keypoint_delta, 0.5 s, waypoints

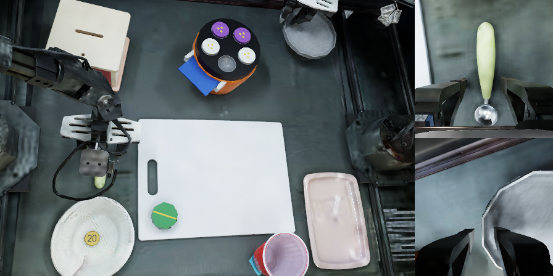R 392 772 599, -7 100 3, 97 7 -23, 24. L -36 839 238, 2 97 -25, -100 2 2, 44. Camera 854, 22 92 32, 97 -23 0

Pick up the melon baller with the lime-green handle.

R495445483474498505530501493 L499501500536500499459502500
